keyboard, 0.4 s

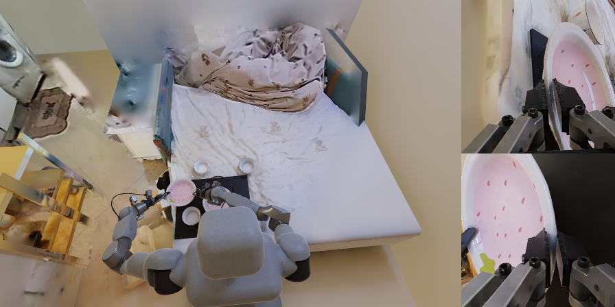R -278 1394 566, -63 73 27, 72 68 -16, 10. L -450 1396 578, 58 51 63, 63 -78 4, 8. Camera 1455, -2 84 54, 100 2 0

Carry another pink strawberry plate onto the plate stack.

R> x10 L> a1 x8
